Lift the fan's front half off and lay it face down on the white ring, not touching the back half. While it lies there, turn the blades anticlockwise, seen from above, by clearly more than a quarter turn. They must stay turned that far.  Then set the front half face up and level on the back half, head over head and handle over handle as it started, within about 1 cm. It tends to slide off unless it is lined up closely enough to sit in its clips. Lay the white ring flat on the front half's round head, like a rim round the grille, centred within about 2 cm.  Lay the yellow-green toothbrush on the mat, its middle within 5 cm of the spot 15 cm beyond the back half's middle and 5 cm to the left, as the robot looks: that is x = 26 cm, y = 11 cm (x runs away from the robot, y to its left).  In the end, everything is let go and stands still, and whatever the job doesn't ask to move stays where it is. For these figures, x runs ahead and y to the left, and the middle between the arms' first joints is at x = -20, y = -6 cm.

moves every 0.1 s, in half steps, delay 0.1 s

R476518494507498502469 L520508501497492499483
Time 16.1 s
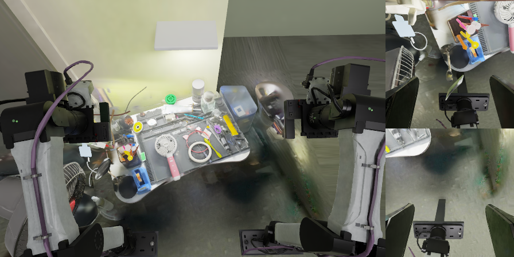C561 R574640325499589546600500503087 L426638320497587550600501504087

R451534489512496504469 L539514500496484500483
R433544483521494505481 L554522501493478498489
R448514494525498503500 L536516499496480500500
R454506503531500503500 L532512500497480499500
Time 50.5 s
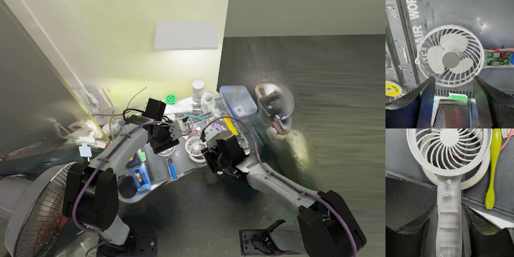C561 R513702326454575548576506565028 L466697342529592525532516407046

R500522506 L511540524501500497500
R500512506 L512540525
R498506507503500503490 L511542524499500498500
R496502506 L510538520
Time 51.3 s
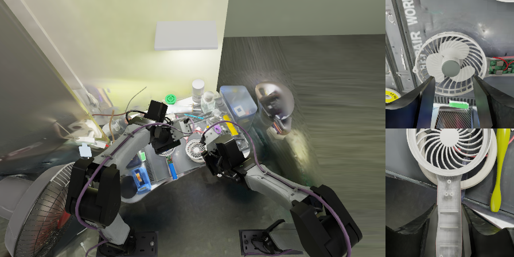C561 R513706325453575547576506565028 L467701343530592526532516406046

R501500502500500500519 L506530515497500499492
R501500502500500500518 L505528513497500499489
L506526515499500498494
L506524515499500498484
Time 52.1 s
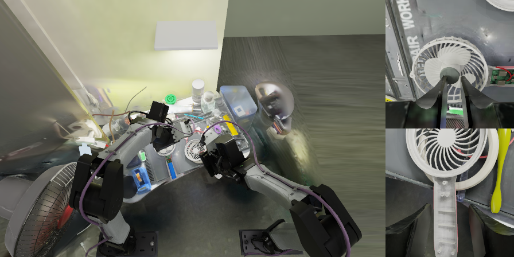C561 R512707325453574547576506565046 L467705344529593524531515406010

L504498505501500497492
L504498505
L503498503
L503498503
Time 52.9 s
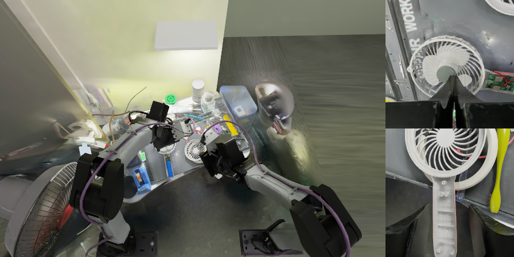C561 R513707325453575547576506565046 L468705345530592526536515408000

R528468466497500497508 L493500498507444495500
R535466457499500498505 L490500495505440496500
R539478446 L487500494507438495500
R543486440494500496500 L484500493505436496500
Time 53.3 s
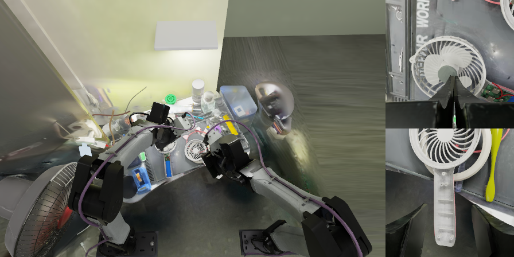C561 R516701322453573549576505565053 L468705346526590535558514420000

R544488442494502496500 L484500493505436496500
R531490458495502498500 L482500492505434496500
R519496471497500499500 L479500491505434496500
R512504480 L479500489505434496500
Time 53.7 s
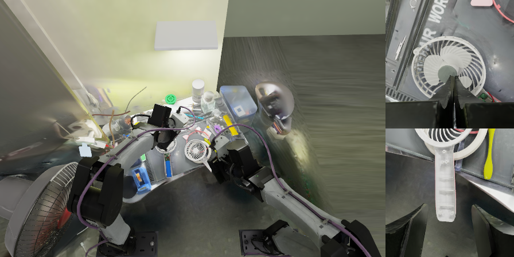C561 R520698318453573550576505565053 L469705346520588543579512439000

R510506481 L477500490505434496500
R509504484 L476502488503432497500
R509502486 L473500487503432497500
R507502484 L473502485504432499500
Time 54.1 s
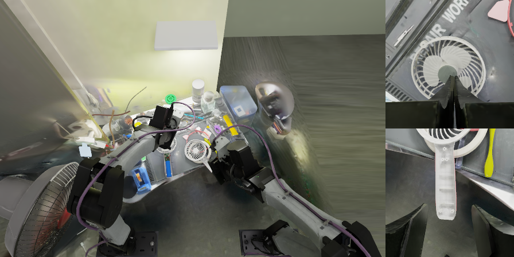C561 R520699317453573549576505565053 L469705346511586549593508464000

R508500486 L472502483504432499500
R505500492 L469502482504432499500
R502500495 L469502480504432499500
L468502478502432499500
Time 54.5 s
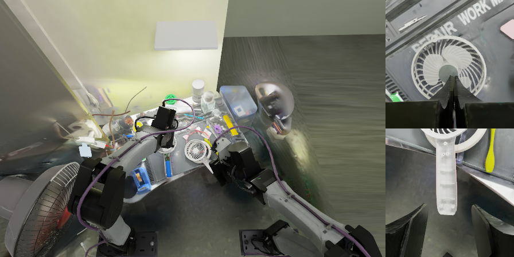C561 R521699315453574549576505565053 L468704346501585552600504492000

L468502478502432499500
L467502476500432500500
L469502475498432501500
L469502475498434501500
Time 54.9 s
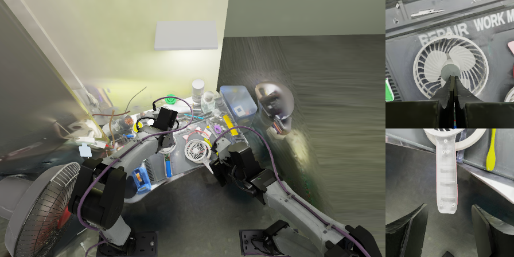C561 R521699315454574548576505565053 L468704346490584553598498522000

L470502477498434501500
L470502477498434501500
L471502479499434503500
L471498481499434503500
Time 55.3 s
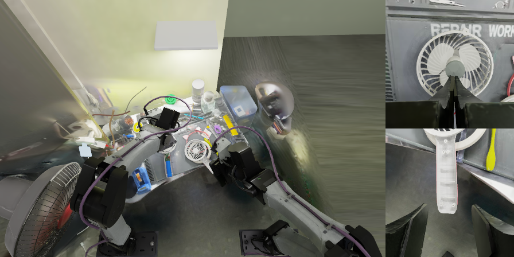C561 R521699315454574548576505565053 L467705344480585548587493548000

L471498481499434503500
L469498480500432504500
L468498478500432504500
L467498476500434504500
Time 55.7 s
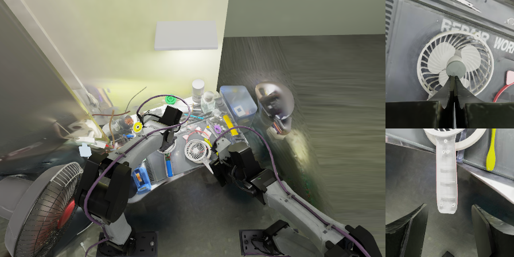C561 R521699315454574548576505565053 L468705345471587541569489572000

L467498474500434504500
L466498472498434505500
L466498472498434507500
L466498472498436507500
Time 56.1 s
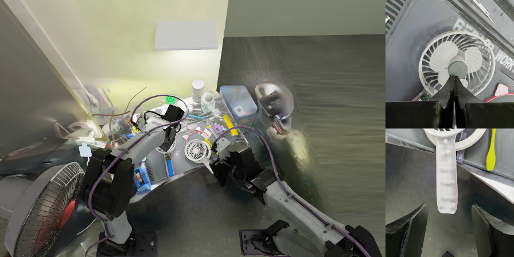C561 R521699315454574548576505565053 L468705344466588533544484588000

L467498470497436508500
L466496468495454510540
L466496468492470514540
L469486469491490516534
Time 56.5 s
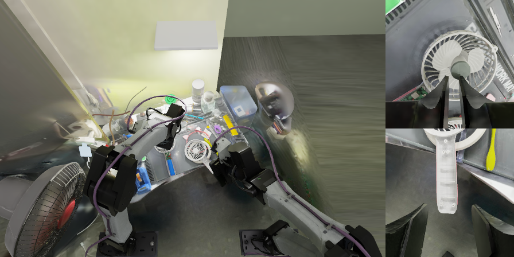C561 R521699315454574548576505565053 L467706344462589524522483596039

L473478474490502519507
L479468480488518520500
L486462486489528521500
L486462486489530521500
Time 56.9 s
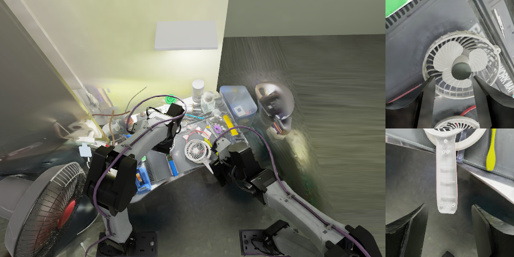C561 R521699315454574548576505565053 L468704344462589524525485596045

L485464484491528521500
L481466484493522520500
L482466486495520519500
L483462489496518519500
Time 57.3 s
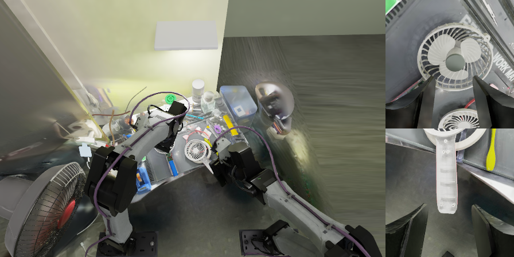C561 R521699315454574548576505565053 L469702344463589527536487592045

L484460491498518516500
L483462489498514516500
L480466486498510516500
L480468486499506515500
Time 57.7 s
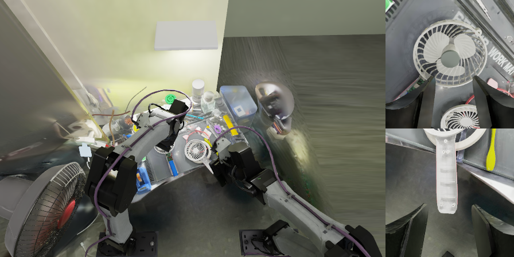C561 R521699315454574548576505565053 L470701345464589529542488590045

L477470485499504515500
L475470486499504515500
L475470486499502515500
L475470486499502515500
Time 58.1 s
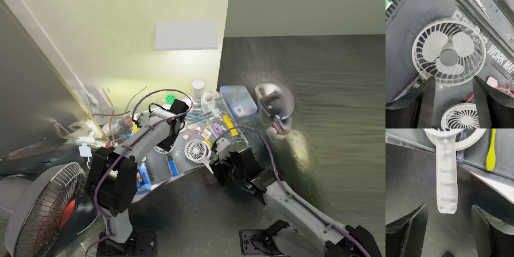C561 R521699315454574548576505565053 L470700344463588529543489589045

L478472487501502513500
L483476489501502508500
L489480494
L494492496
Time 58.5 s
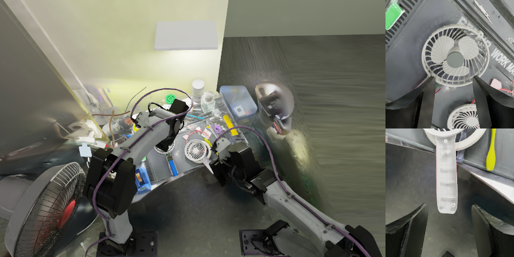C561 R521699315454574548576505565053 L468697343459586530545490589045

hold
L502506499
L502506499
L502506499
L502506499
L502504499
L502504499
L502504499
L502504499
L502504499
L503504501498516501500
L503504501497532503500
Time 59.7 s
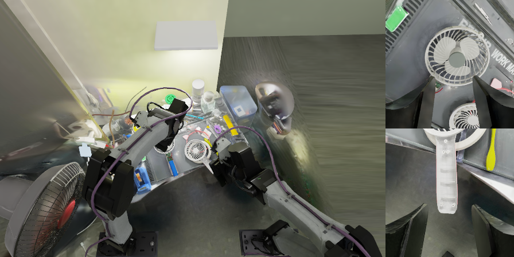C561 R521699315454574548576505565053 L467696343459586530546491588045

L503504503496546506500
L505500507498552505500
L507494512501556502500
L508494514501558502500
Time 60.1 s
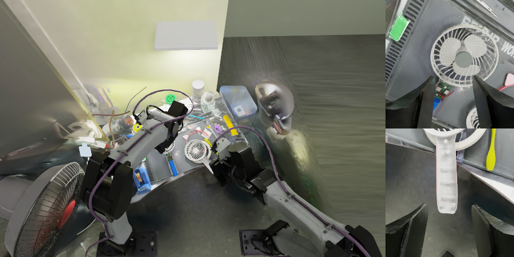C561 R521699315454574548576505565053 L466698341462586534565498576045

L508494516501560502500
L509494518501560502500
L507494519503560501500
L505494519503558501500
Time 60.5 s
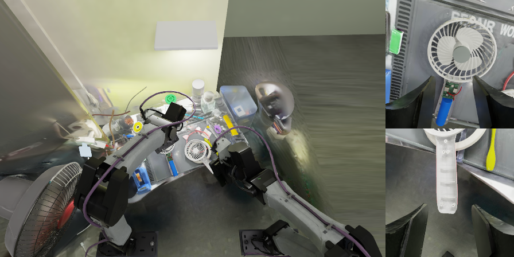C561 R521699315454574548576505565053 L467698341470586541584503554045

L505494519503558501500
L506492521503558501500
L506494521504560500500
L506492521504560500500
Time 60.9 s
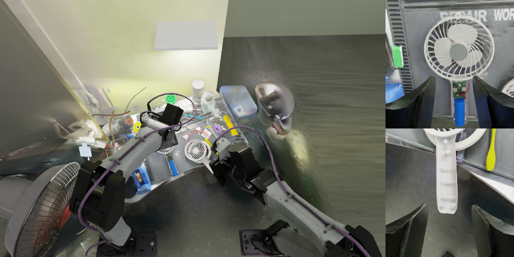C561 R521699315454574548576505565053 L466698341480587545596507529045

L506492521504560500500
L509490522504560500500
L509492522504560500500
L508492521504560499500
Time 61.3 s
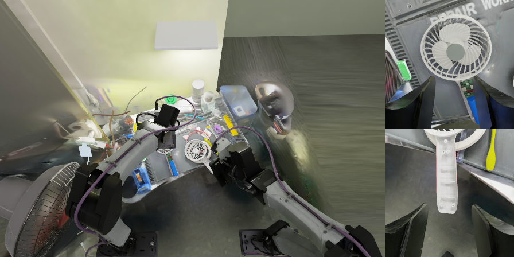C561 R521699315454574548576505565053 L466698341490588547599511501045

L508492521504560499500
L508490521506560498500
L509490518506560498500
L511490517506560498500
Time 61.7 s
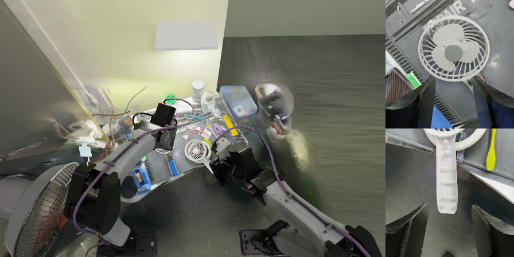C561 R521699315454574548576505565053 L465699342500589545595513473045

L511490517506560498500
L511492517504562499500
L509490518504562499500
L509490518504562499500
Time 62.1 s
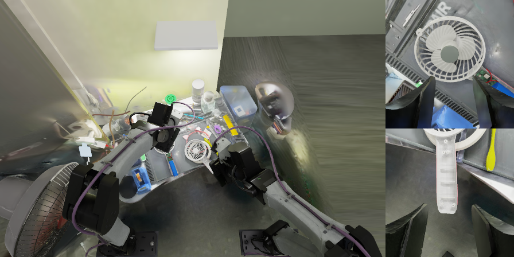C561 R521699315454574548576505565053 L465699342511590542584515447045

L510490515502562499500
L510490515502562499500
L510492515500562500500
L510494515498560501500
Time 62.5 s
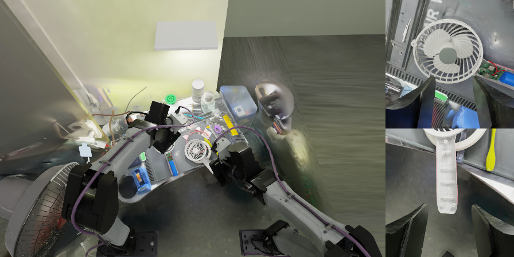C561 R521699315454574548576505565053 L465698343519591537565517426045

L509500512496560500500
L510506509494560500500
L507512506492560501500
L508512503492562501500
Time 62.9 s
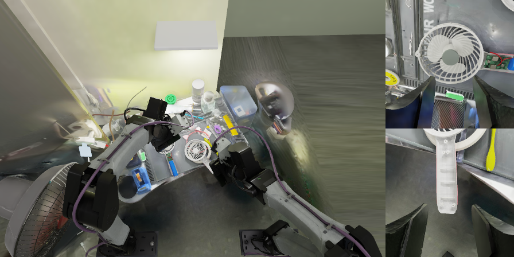C561 R521699315454574548576505565053 L465696344525592530542518411045

L508510503493546498500
L508510503494528496500
L506510504496514495500
L507510506495508493500
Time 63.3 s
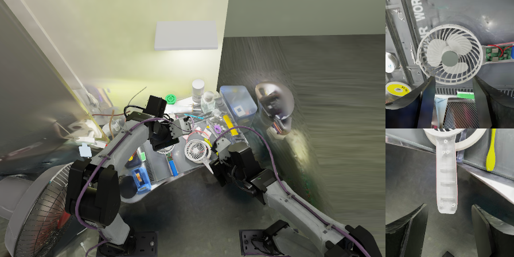C561 R521699315454574548576505565053 L465696344528593524525517405045

L507510508495504493500
L507510508495502493500
L505508507497502493500
L503504503
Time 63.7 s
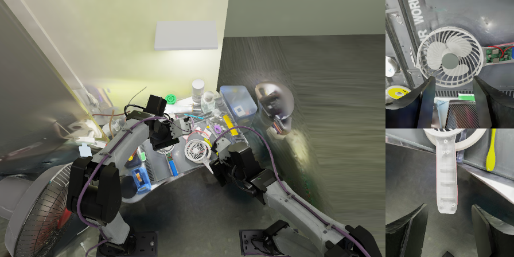C561 R521699315454574548576505565053 L466698345530593522523515404045

L503500503
L503500503
hold
hold
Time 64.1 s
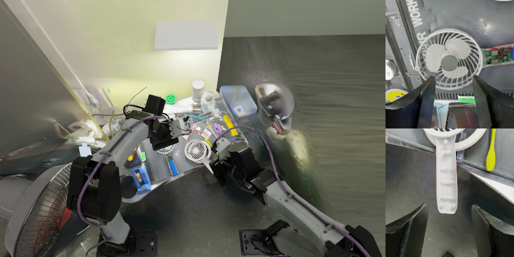C561 R521699315454574548576505565053 L466698345532592521523514404045

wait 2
L504510509
L504520516503498501500
L505524519
L505520519
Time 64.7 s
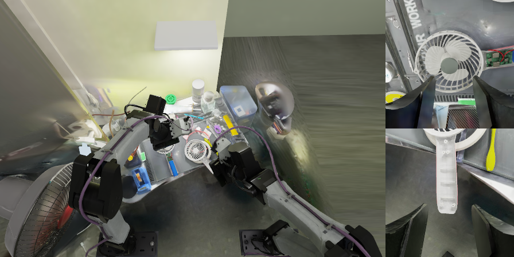C561 R521699315454574548576505565053 L466700346531593520523513404045

L505516519506498500500
L506516517506498500500
L506518515
L504516511
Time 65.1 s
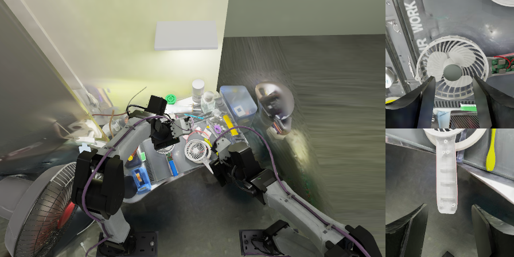C561 R521699315454574548576505565053 L467702347531593521523514404045

L502518506
L501518502501498502500
L500518500
L499518496
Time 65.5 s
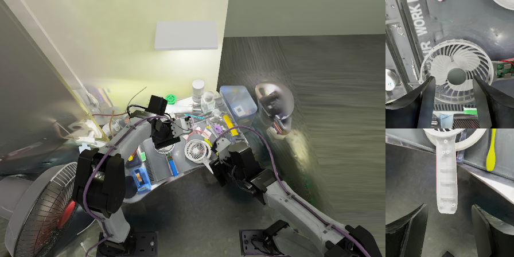C561 R521699315454574548576505565053 L467703348532592521523514404045

L499514498501498502494
L499512498501498502494
L499512498501498502489
L499512498501498502493
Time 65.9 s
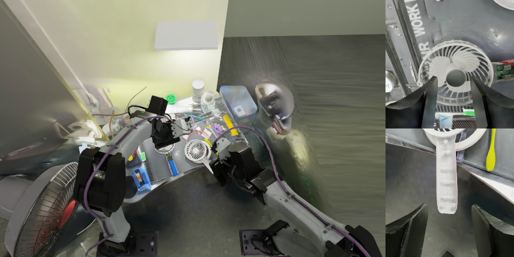C561 R521699315454574548576505565053 L467704349532593521523514404037

L499514496501498502488
L496512495499498503488
L497508497499498503488
L498502501501498502488
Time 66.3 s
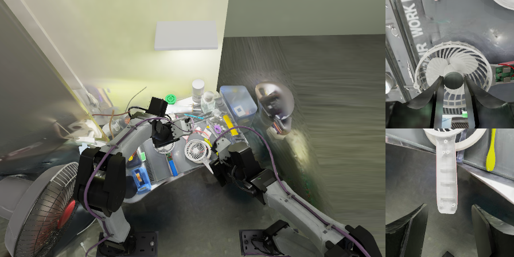C561 R521699315454574548576505565053 L467705348531593521523514404023

L498502501501498502488
L498502501501498502494
L498502501501500502494
L498500501501500502494
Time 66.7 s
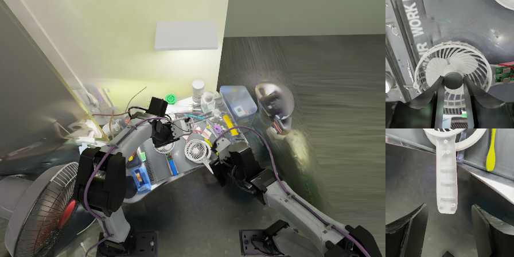C561 R521699315454574548576505565053 L467705348531593521524514404023

L500500500500500500504
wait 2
L500500500501484497500
L501500502503468497500
L501500502504456494500
L500500500506450493500
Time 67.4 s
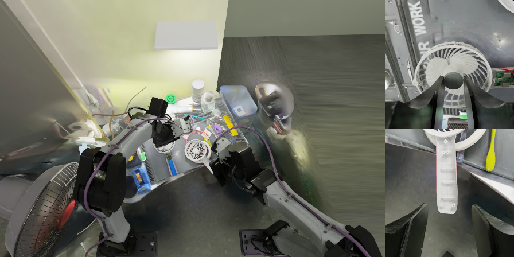C561 R521699315454574548576505565053 L467705349530592526535515407023

L499498498505446492500
L499498498505444492500
L499498498503444490500
L499498498503442490500
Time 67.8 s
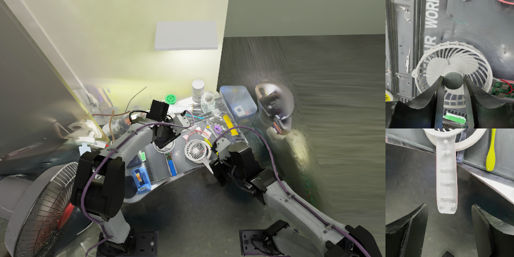C561 R521699315454574548576505565053 L467705349524590536558516420023

L499498496503442490500
L498498494503442490500
L497498493502442489500
L495498493502442489500
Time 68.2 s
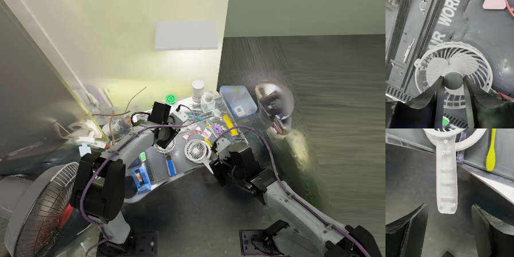C561 R521699315454574548576505565053 L467705349517588543578515439023

L495498491502442489500
L496498489502442489500
L496498489503442490500
L495498487501442491500
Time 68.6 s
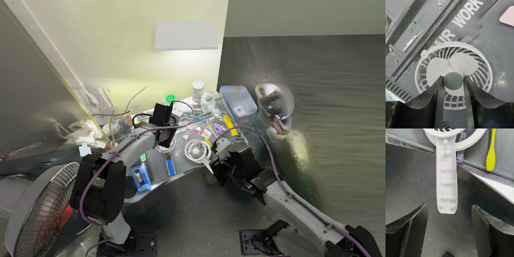C561 R521699315454574548576505565053 L467705349508587549592512463023

L495498487500442489500
L495498487500442489500
L494498485500442489500
L496498484500442489500
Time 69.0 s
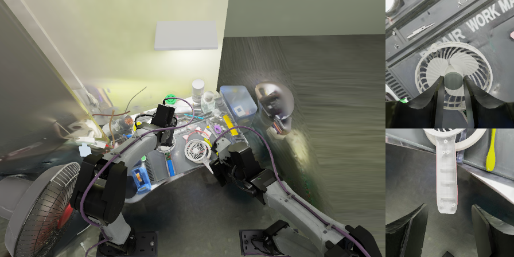C561 R521699315454574548576505565053 L466705349498585552599508490023

L494498483500440489500
L494498483498440490500
L491498482498440490500
L491500482496440491500
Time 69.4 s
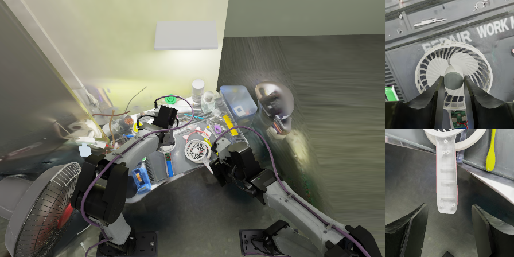C561 R521699315454574548576505565053 L466705349489584553598502518023

L494498483496442491500
L494498483496442491500
L493500481495442491500
L493500481495442491500
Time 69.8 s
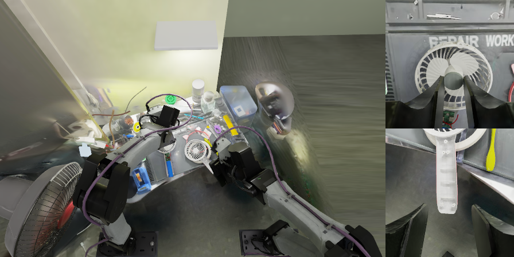C561 R521699315454574548576505565053 L466705348479584550590496544023

L495500481495442491500
L494500479495442491500
L496500478497440493500
L495500476496440491500
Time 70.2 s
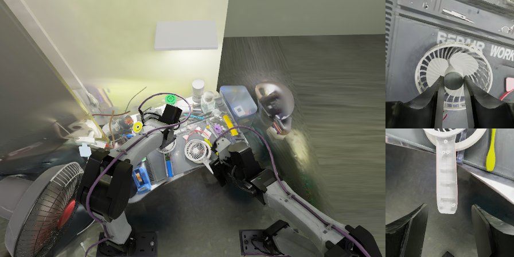C561 R521699315454574548576505565053 L466705348470584545574491566023

L495500476495442491500
L494500474495442491500
L494500474495442491500
L496500474495442491500
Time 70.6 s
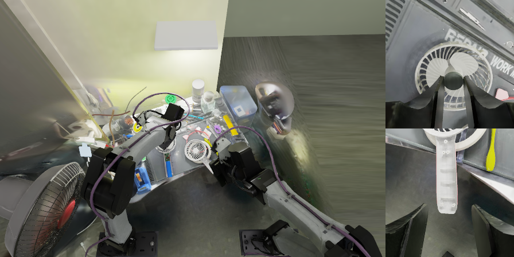C561 R521699315454574548576505565053 L466705347463585537553486584023

L496500474493456494500
L497500475493472498500
L498500477492486501500
L498500477490492502500
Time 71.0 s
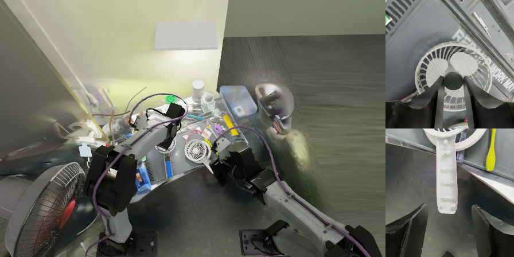C561 R521699315454574548576505565053 L466705347461586532537483591023

L498500479488496502500
L498500479488498502500
L497500480488500502500
L495500481490500502500
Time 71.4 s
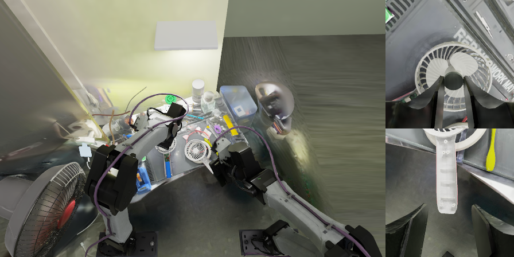C561 R521699315454574548576505565053 L467705346460586530535484592023

L495500482492500501500
L496500489494500500500
L498500494
hold
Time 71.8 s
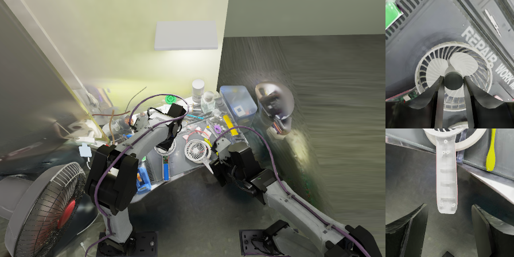C561 R521699315454574548576505565053 L466705344459587527535488593023

hold
L500498504
L500498504
L500498504
L500498504
L501498504
L501498504
L501498504
L501498504
L501498504502502499519
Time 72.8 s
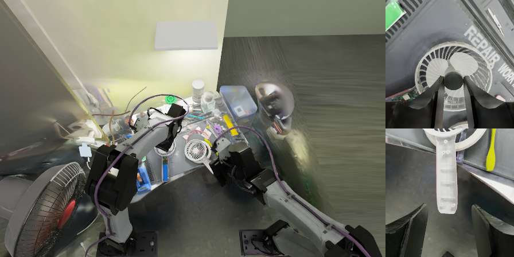C561 R521699315454574548576505565053 L466705344459587526535489593023

L501498504502502499519
L501496504503502501514
L501496504
L500490500
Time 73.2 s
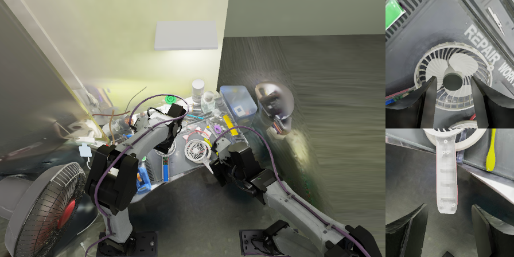C561 R521699315454574548576505565053 L466705344460588526536489593041

L497484499499502503500
L499476498500508504505
L501470497498516507505
L504466494495528510500
L507460495494538513500
L512454498499540513500
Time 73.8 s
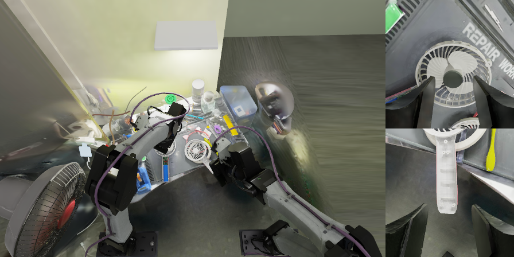C561 R521699315454574548576505565053 L467704343460588527545493589046

L513450499501538513500
L508454499504528509500
L503454503507516506500
L497458503508508505500
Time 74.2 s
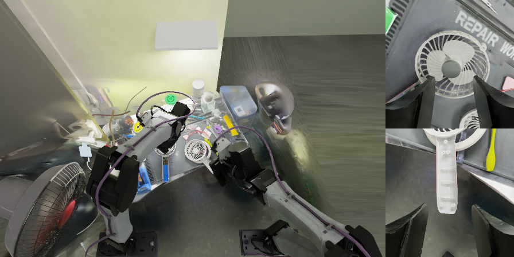C561 R521699315454574548576505565053 L469702342462587530558498581046

L495462504510504503500
L497462503510502503500
L497464503510502503500
L497468503510502503500
